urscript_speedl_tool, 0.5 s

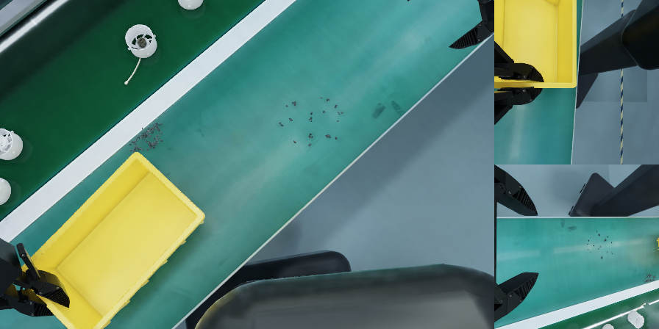R 286 638 334, -33 91 -25, -60 0 80, 94. L -280 662 -89, 48 79 -38, -68 6 -73, 4. Camera 755, 0 99 17, 100 0 0

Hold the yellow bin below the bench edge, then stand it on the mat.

speedl(in_tool([0.002, 0.002, 0.002, -0.01, 0.01, 0.00]), a=5) # right
rq_move(0) # right
speedl(in_tool([0.039, -0.132, 0.040, -0.01, 0.01, 0.02]), a=5) # left
rq_move(255) # left
